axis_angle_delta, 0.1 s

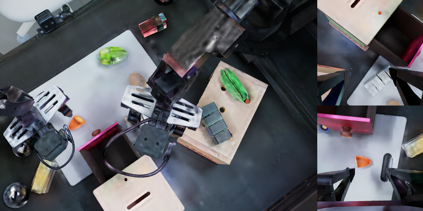R -43 -113 74, 19 11 -97, 14 -99 -9, 59. L 104 63 152, 18 -38 -91, -80 -60 9, 57. Camera 164 30 794, -15 11 -98, 57 82 1

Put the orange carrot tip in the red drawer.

right position: 0.2 -0.2 -0.1; rotation: -0.19 0.78 -0.60 0.4; gripper: 6.0
left position: -3.2 2.0 -0.3; rotation: 0.27 0.05 0.96 10.5; gripper: 5.7
